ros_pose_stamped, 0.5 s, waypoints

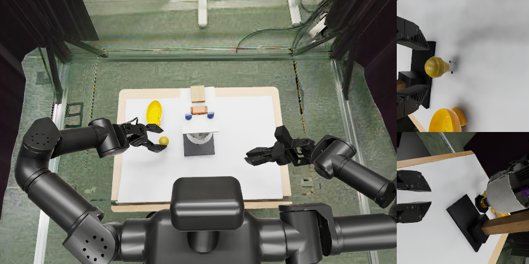R 309 -205 153, 6 74 -67, 85 -39 -34, 20. L 417 156 87, 13 -59 -80, 97 22 0, 67. Camera 3 16 1334, 34 -1 -94, -2 -100 1
right_pose: {position: {x: 0.3087, y: -0.2051, z: 0.1534}, orientation: {x: -0.803, y: -0.438, z: -0.224, w: 0.337}}
right_gripper: {position: 0.0197}
left_pose: {position: {x: 0.4169, y: 0.1556, z: 0.0866}, orientation: {x: 0.591, y: 0.742, z: -0.199, w: 0.247}}
left_gripper: {position: 0.0667}

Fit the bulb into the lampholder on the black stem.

right_pose: {position: {x: 0.3087, y: -0.2049, z: 0.1536}, orientation: {x: -0.802, y: -0.438, z: -0.225, w: 0.338}}
right_gripper: {position: 0.0200}
left_pose: {position: {x: 0.4189, y: 0.1469, z: 0.0605}, orientation: {x: 0.592, y: 0.741, z: -0.202, w: 0.246}}
left_gripper: {position: 0.0676}
